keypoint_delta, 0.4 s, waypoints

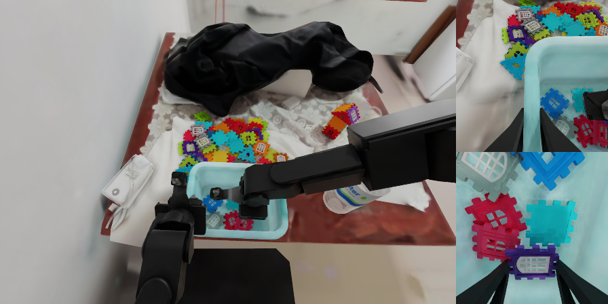R 68 573 152, 0 100 -1, 5 1 100, 52. L -89 489 146, 3 71 70, 100 0 -4, 16. Base. Camera 609, 1 87 50, 100 -1 0

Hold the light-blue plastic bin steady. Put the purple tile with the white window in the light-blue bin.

R499504497501500503500500494 L500500500495500500505500500 B500500500
